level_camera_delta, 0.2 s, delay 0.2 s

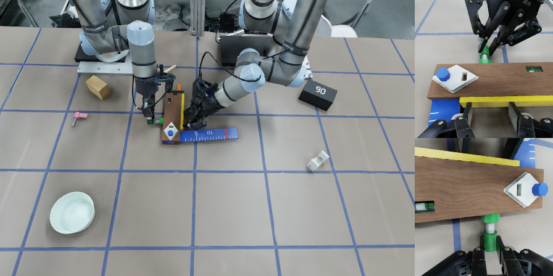R -170 779 533, 1 92 -39, 1 -39 -92, 20. L -41 777 536, -67 74 -1, -1 0 100, 56. Camera 803, 4 86 51, 100 -5 0

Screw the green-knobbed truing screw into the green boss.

R501499498529500501480 L500500500500500500501
